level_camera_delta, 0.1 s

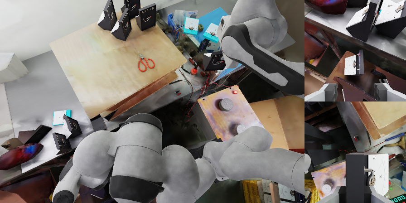R 315 584 429, 5 100 -3, -7 3 100, 15. L -411 888 -77, -34 91 25, 58 0 82, 46. Camera 1014, 0 94 33, 100 0 0

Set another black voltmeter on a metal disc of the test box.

R572533451502486506485 L500500500500500500501
